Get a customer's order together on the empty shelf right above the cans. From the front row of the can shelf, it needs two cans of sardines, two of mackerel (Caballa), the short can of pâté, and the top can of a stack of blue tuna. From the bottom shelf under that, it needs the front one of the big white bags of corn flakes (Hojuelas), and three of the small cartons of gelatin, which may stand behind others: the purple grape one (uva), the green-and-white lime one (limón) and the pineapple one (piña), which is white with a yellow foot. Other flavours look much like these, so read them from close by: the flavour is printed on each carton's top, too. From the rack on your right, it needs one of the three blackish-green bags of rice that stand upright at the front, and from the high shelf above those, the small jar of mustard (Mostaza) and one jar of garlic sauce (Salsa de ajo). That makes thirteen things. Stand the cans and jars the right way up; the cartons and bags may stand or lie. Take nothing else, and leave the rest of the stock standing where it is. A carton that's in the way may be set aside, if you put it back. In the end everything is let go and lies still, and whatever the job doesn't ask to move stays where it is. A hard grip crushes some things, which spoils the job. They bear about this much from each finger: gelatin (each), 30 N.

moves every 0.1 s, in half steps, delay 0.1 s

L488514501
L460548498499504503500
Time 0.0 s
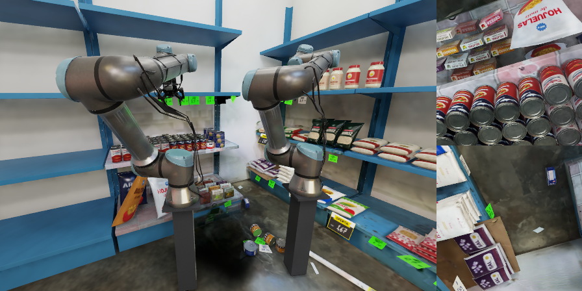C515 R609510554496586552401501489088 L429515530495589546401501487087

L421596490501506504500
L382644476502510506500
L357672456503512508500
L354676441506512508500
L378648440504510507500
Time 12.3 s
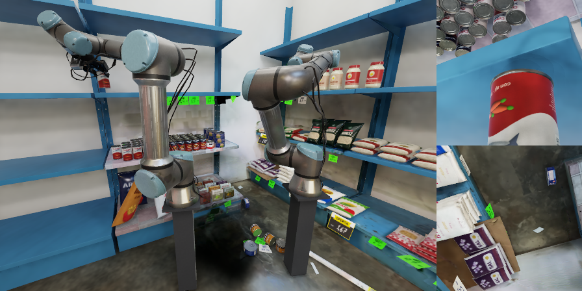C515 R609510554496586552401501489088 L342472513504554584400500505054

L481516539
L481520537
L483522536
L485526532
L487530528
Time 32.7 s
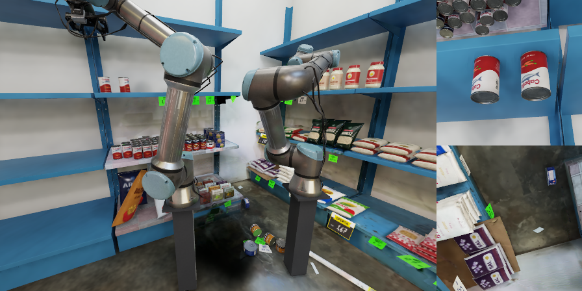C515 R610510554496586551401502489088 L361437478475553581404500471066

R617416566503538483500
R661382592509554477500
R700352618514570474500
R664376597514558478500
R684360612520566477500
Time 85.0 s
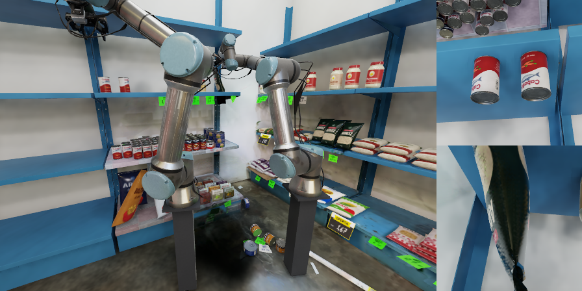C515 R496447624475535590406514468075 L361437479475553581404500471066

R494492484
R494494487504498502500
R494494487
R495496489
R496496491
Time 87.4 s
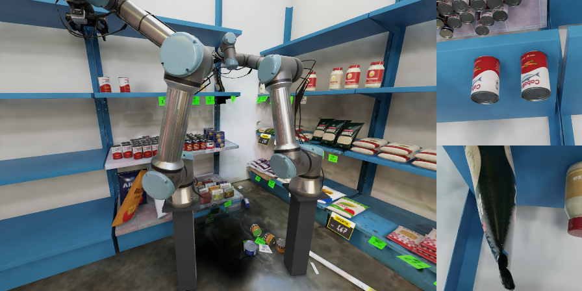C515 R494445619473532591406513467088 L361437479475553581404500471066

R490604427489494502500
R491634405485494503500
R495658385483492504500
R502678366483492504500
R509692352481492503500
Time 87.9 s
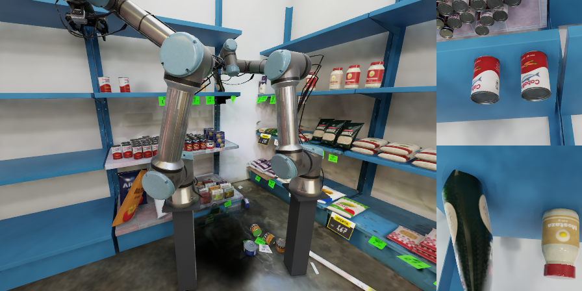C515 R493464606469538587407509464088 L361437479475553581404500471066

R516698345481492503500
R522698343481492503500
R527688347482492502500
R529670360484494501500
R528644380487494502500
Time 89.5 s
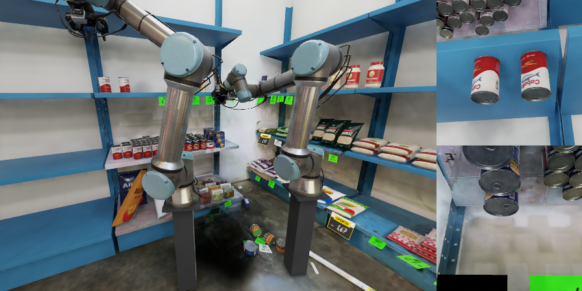C515 R498506571464548580409501458088 L361437479475553581404500471066

R498712605486496493500
R501698598486496493500
R516760613480494492500
R517700583484496494500
R529724582484496494500
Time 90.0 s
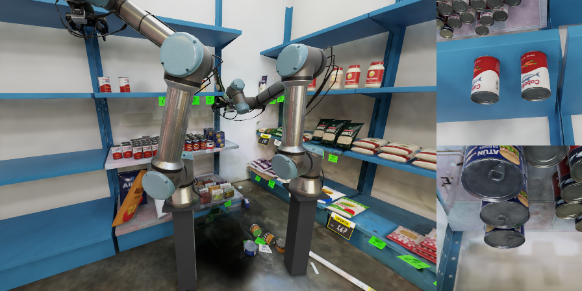C515 R498530583464554576410501456088 L361437479475553581404500471066

R532698565485496496500
R527650547489498498500
R520600530492498498500
R511556517
R506528508
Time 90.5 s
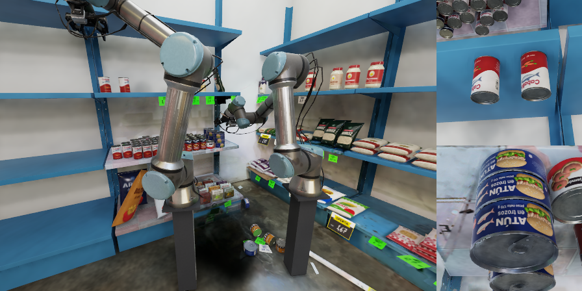C515 R502556592463560571411500454088 L361437479475553581404500471066

R503514505
R502508503
R502504503
hold
hold
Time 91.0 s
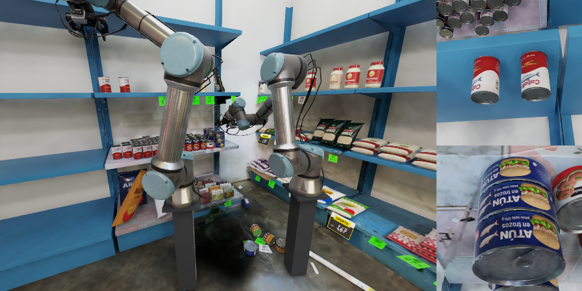C515 R502559593463561571411500454088 L361437479475553581404500471066

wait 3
R499508498
R499518498503500501500
R498528497
R498538497504500502500
R496542498
R496542501
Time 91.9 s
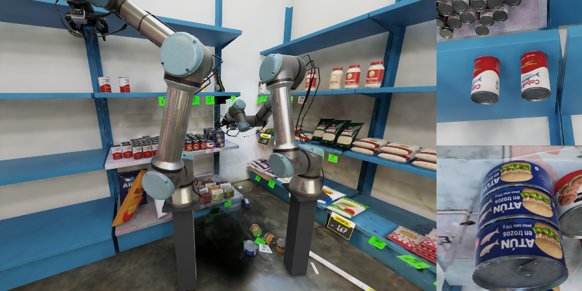C515 R502562593463560571411500454088 L361437479475553581404500471066

R493542504504500502500
R491542508
R489540512
R488538515
R486534519
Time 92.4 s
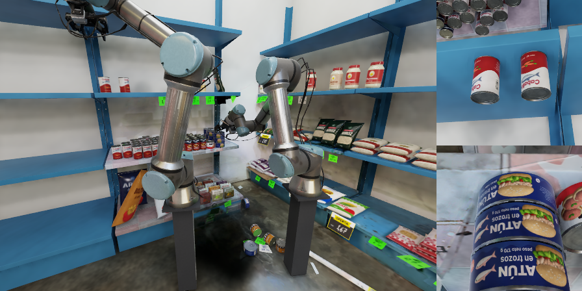C515 R501568594463558572411500454088 L361437479475553581404500471066

R485530524
R483524528
R483520528
R483514526
R486510522
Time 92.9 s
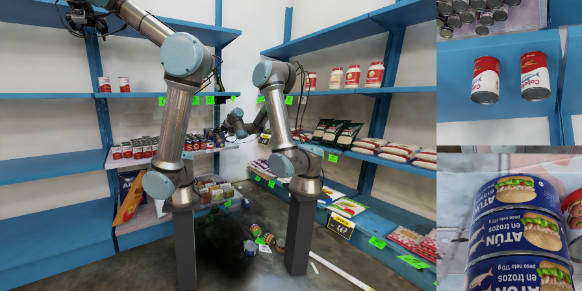C515 R499572598463558572411500454088 L361437479475553581404500471066

R488506515503500501467
R492504510501500502467
R496502505501500502467
hold
R498500501500500500469
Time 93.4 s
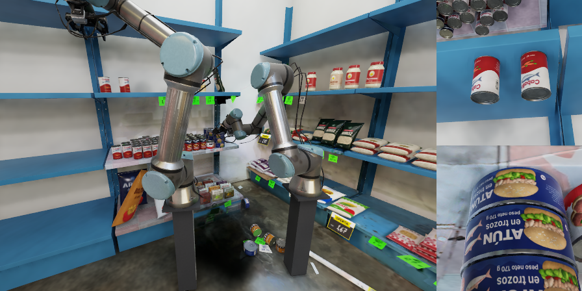C515 R498573600463558573411500454086 L361437479475553581404500471066

R498500501500500500469
R500500500500500500469
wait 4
R501488497
R499476496
R503452491
R504432488
R507408478
R510390469
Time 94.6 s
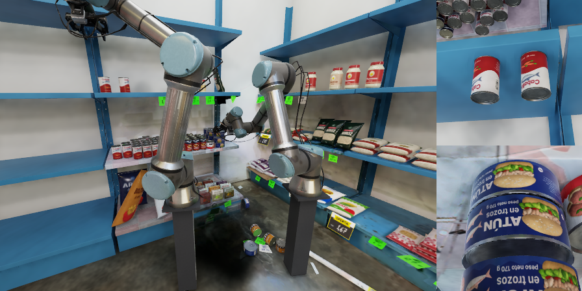C515 R498568599463558572411500454086 L361437479475553581404500471066

R514386459
R516386453
R515414461
R510442472
R505466482
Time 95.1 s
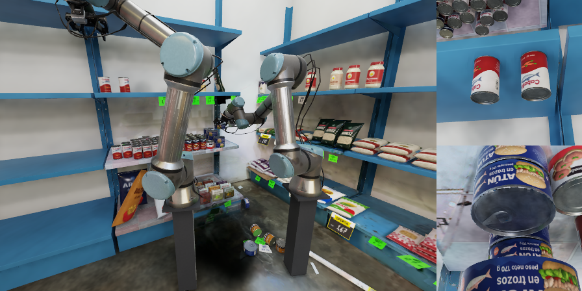C515 R500553594462558573411500454086 L361437479475553581404500471066

R503482491
R501490494
R501494497
hold
hold
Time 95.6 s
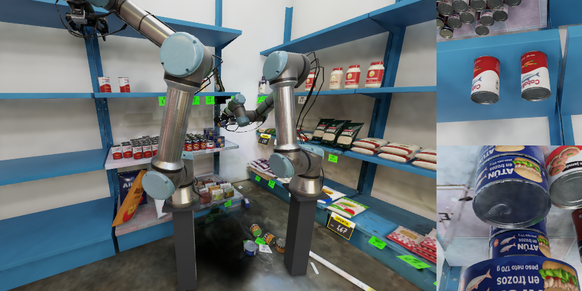C515 R501551593462558573411500454086 L361437479475553581404500471066

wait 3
R507480481
R515458461
R525424433
R533394410
R537370398
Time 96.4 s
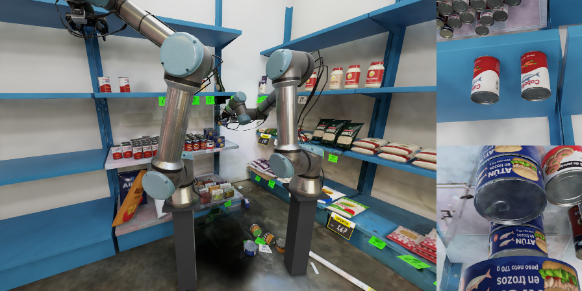C515 R502546588462558573411500454086 L361437479475553581404500471066

R538354392
R531384417
R528376423
R528364431
R519340449
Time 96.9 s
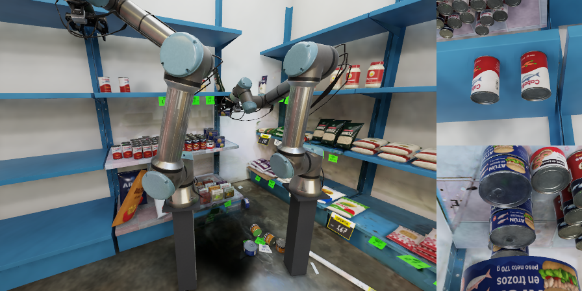C515 R507527575463558573411500454086 L361437479475553581404500471066

R511320463
R505358479
R492354503
R482350524
R469346547
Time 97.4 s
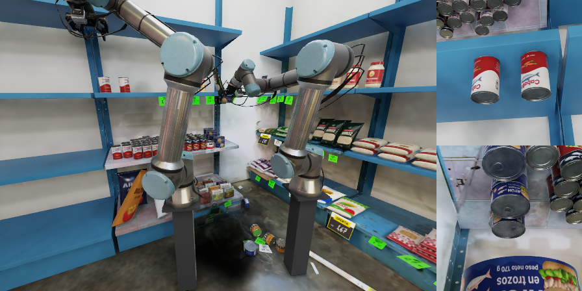C515 R508504570462558573411500454086 L361437479475553581404500471066

R458342567
R455366573
R455390573
R463420563
R469444555
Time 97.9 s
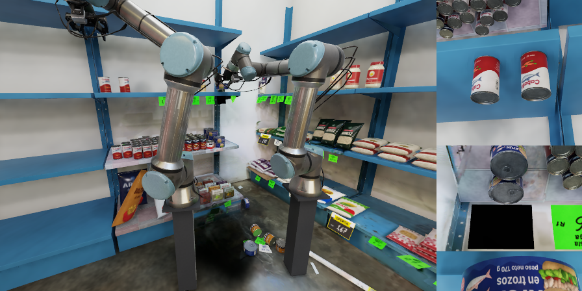C515 R503483579462557573411500454086 L361437479475553581404500471066

R474462547
R477472542
R478480539
R478484539
R478488539
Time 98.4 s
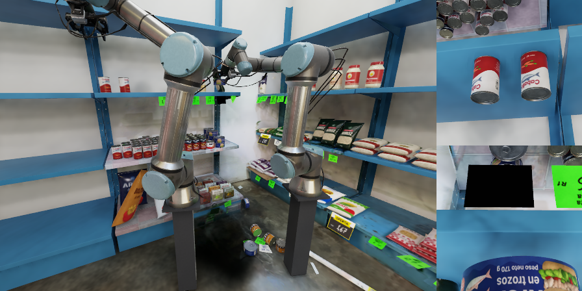C515 R499477586462558573411500454086 L361437479475553581404500471066

R478490539
R478492539
R478494539
R478498539
R478500539
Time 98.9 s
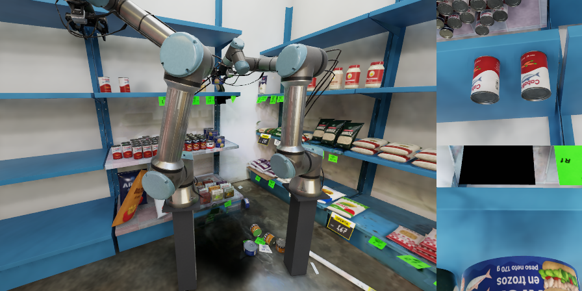C515 R496475591462558573411500454086 L361437479475553581404500471066

R479502541
R479504541
R479506541
R479508541
R479510541
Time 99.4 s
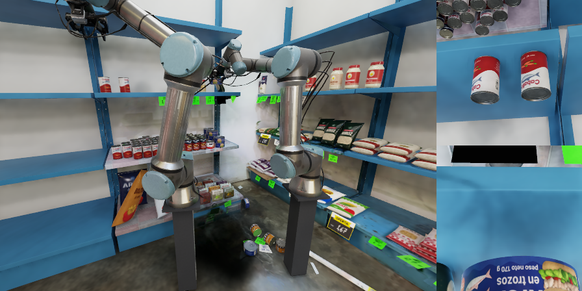C515 R493476597462558573411500454086 L361437479475553581404500471066

R479510541
R479512541
R479512541
R479514541
R479514541
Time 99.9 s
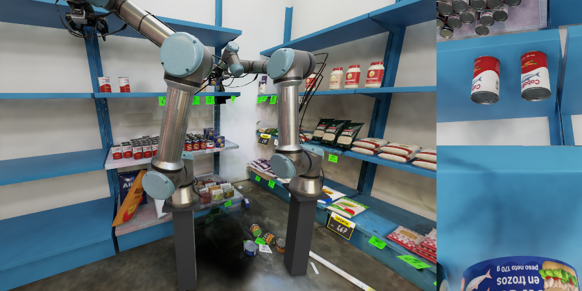C515 R489478603462558573411500454086 L361437479475553581404500471066

R479514541
R481514539
R481516539
R480516538
R481516539
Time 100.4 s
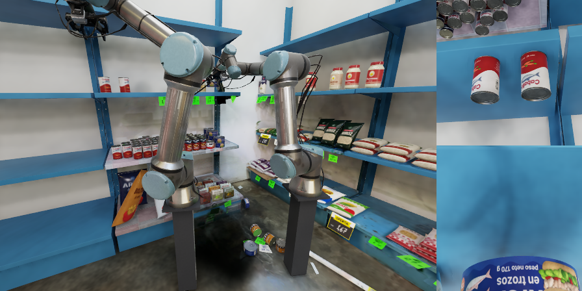C515 R487480608462558573411500454086 L361437479475553581404500471066

R481516539
R481518539
R481518539
R482520538
R481522537
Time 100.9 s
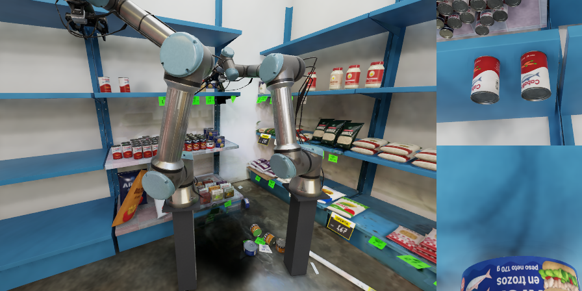C515 R483482614462558573411500454086 L361437479475553581404500471066

R483524536
R483524536
R485526532
R487528531
R490526524
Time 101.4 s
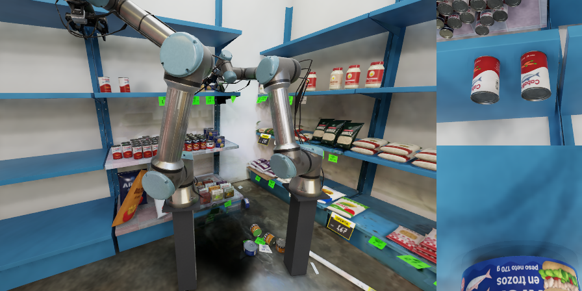C515 R481486618462558573411500454086 L361437479475553581404500471066

R492524520
R495518513500500500514
R497512509
R499508506
R499506506
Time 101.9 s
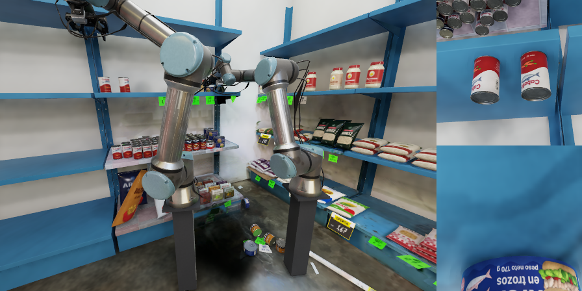C515 R480488620462558573411500454086 L361437479475553581404500471066

R501506504
R501506504
R501504504
hold
hold
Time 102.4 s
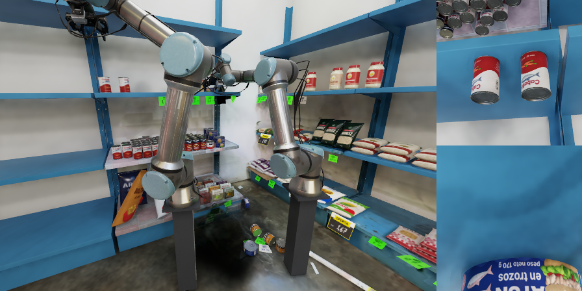C515 R480489621462558573411500454088 L361437479475553581404500471066

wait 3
R508484483
R516472467
R529452442504500502500
R537436422507500503500
R537434419508500504500
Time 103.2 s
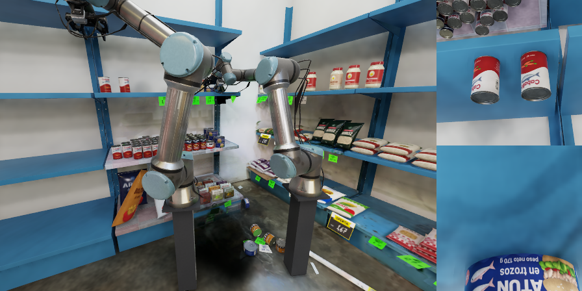C515 R482486617462557573411500454088 L361437479475553581404500471066

R534436422511500505500
R525452440508500504500
R515468458507500503500
R508482476
R504490485
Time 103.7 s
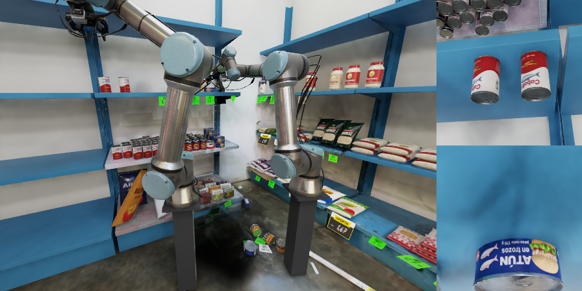C515 R486478608461553575411500454088 L361437479475553581404500471066

R502496492
R501496494
R499498496
hold
hold
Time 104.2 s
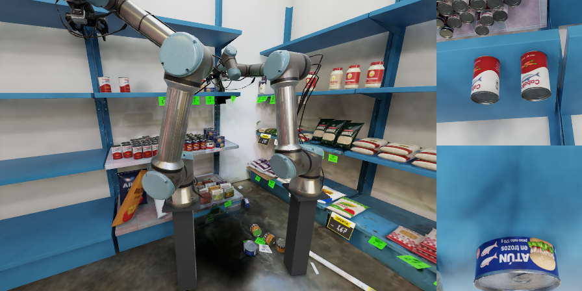C515 R486478607461553576411500454088 L361437479475553581404500471066

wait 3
R495506486497498499500
R485524445496494498500
R472548384493486497500
R464578317489480495500
R463604262488474493500
R472588302489478495500
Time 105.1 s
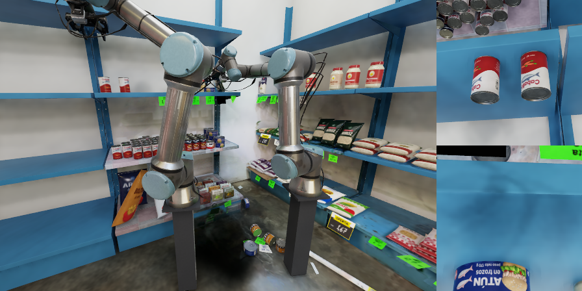C515 R483483595458555572413500450088 L361437479475553581404500471066

R482602283488476493500
R492608281488476493500
R500610285490476492500
R505594321491480494500
R507568375494486494500
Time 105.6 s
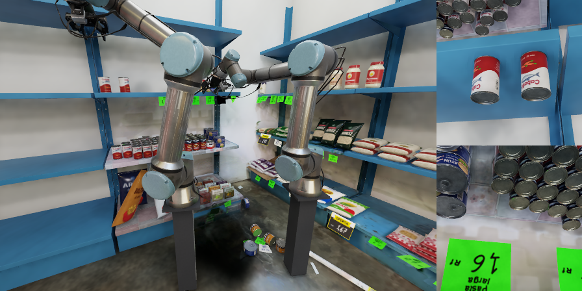C515 R480498562452561563420500440088 L361437479475553581404500471066

R505542425496490498500
R504522459499494498500
R501510480
R501504490
R499502496
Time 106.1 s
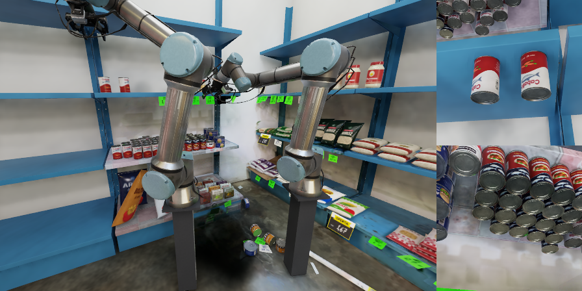C515 R481504550450563560424500435088 L361437479475553581404500471066

hold
hold
R492518513499498498500
R471564546498488497500
R447630589497476495500
R432706632497460495500
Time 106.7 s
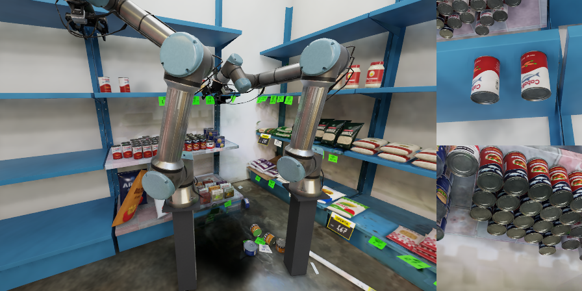C515 R480507551449563558425500434088 L361437479475553581404500471066

R445682615497466495500
R450724630499458498500
R466748632501454502500
R478704604501462502500
R492714599503460505500
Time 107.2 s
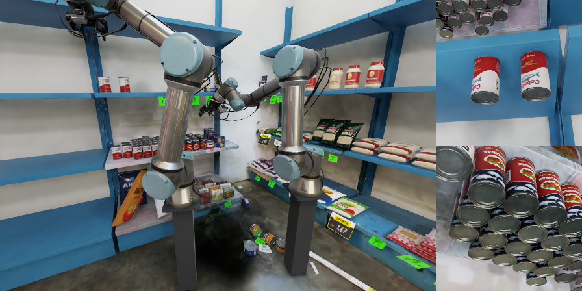C515 R471537569439565546440501420088 L361437479475553581404500471066

R505698583506462506500
R511668567506468506500
R511622545503478505500
R511576527502486503500
R507542514501494502500
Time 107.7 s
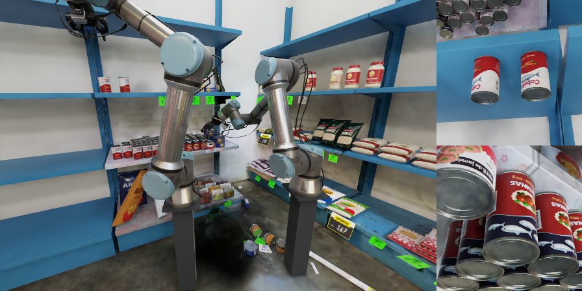C515 R471564580430562536456502410088 L361437479475553581404500471066

R506522508
R504512507
R503508505
R502504503
R502502503
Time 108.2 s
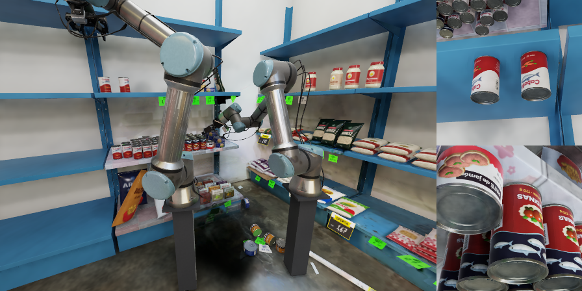C515 R471567582429561535457502410088 L361437479475553581404500471066

R501500502
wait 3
R502508499499496503500
R503518498501494504500
R502528499500492507500
R502536499500490507500
R499540498501490509500
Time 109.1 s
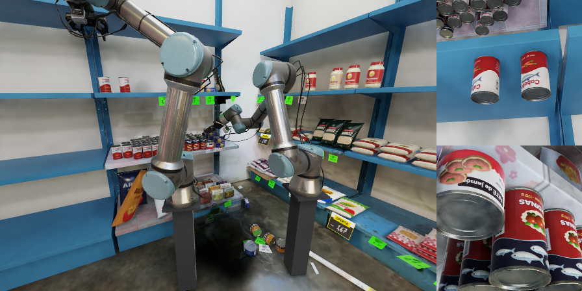C515 R472570582427560533459501409088 L361437479475553581404500471066

R496540501503490508500
R491540501502490506500
R485538503502492506500
R482536505501494504500
R478534507501494504500
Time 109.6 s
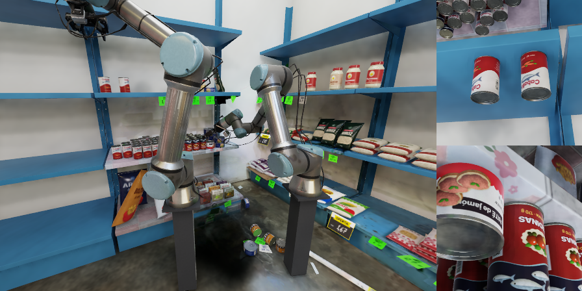C515 R471576582424557530464500407088 L361437479475553581404500471066

R475528510
R472526509
R476520507
R477516506
R483510504501500502460
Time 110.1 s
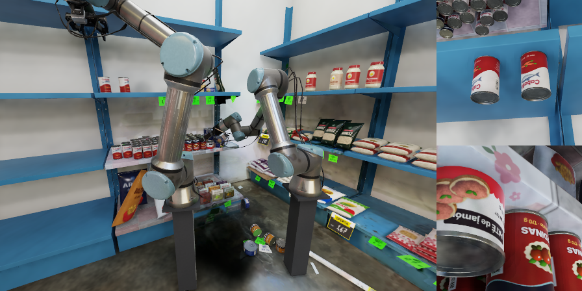C515 R468580584423556529465500406088 L361437479475553581404500471066

R489506502501500502460
R493504500500500500460
R494502499
R496500498500500500460
R497500499500500500460
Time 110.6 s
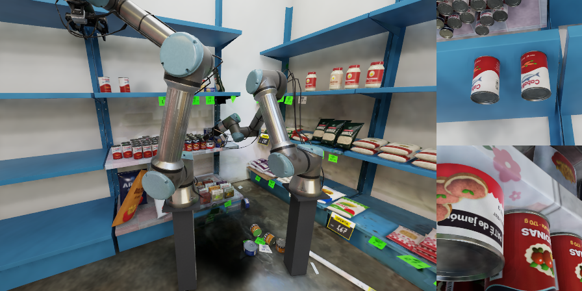C515 R466581584422556529465500406053 L361437479475553581404500471066

R497500499500500500470
R499500498500500500470
R499500498500500500470
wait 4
R503490498
R506480494497500499490
R508462487493500500490
R510444483490500499490
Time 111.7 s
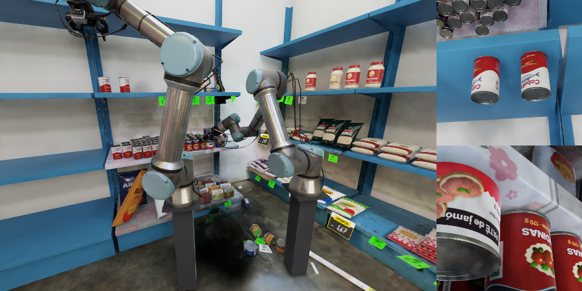C515 R466580583423556529465499406053 L361437479475553581404500471066

R517422474487502499490
R520406469487502499490
R528386459489502498490
R534370453491502497490
R535372452493502497490
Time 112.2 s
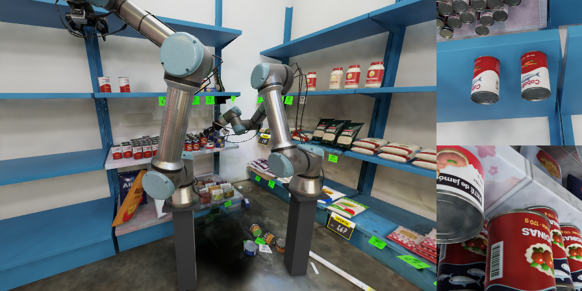C515 R469567579423559525464494407053 L361437479475553581404500471066

R536378454
R527410465
R520440477
R511466488
R506482494
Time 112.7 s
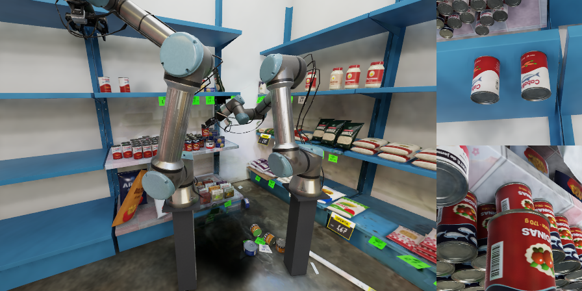C515 R473554573424560525464492407053 L361437479475553581404500471066

R503490498
R503492501
R503494501
R503496501
hold
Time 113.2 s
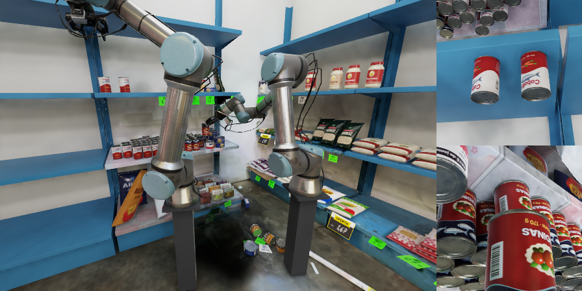C515 R473552573424560525464492407053 L361437479475553581404500471066

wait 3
R513478491503500501490
R528456484503502501490
R549416472506504501490
R565386464506506501490
R574358460506508501490
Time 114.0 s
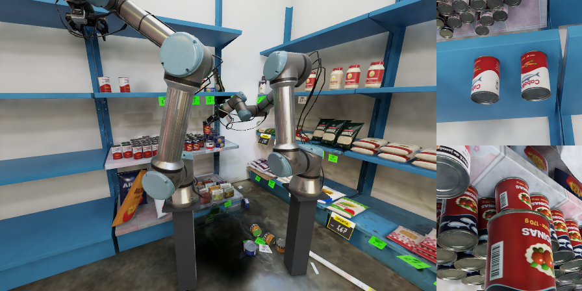C515 R476547571424560526463493407053 L361437479475553581404500471066

R579342459506508501490
R561376469504506502490
R557368474504506502490
R553358479504506502490
R550342485504508502490
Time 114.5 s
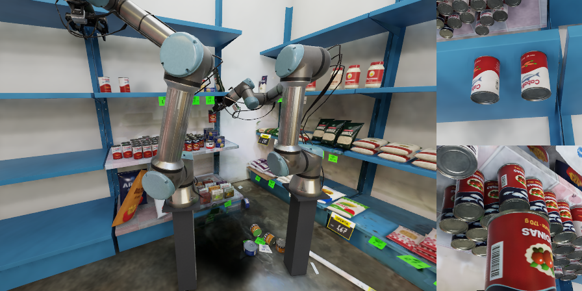C515 R487527566425558530460495409053 L361437479475553581404500471066

R547326490506508501490
R534364494504506502490
R526362502503506501490
R517362510503506501490
R510354522503506501490
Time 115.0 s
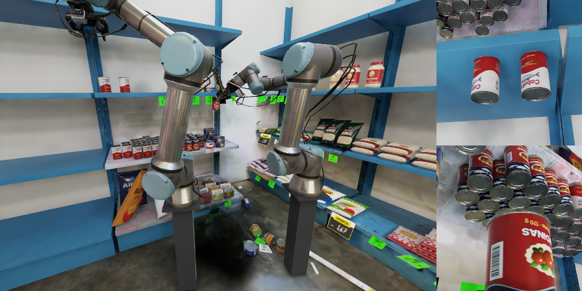C515 R493505565425557534457497410053 L361437479475553581404500471066

R504348531503506501490
R498354540503506501490
R492362549503506501490
R488382557
R484398562
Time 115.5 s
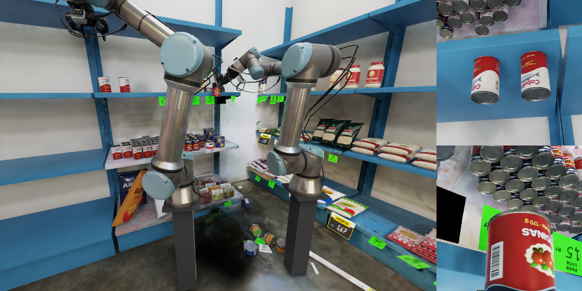C515 R493481570426556537454498411053 L361437479475553581404500471066

R481426558
R481448551
R482466546
R483478543502502499490
R482488541
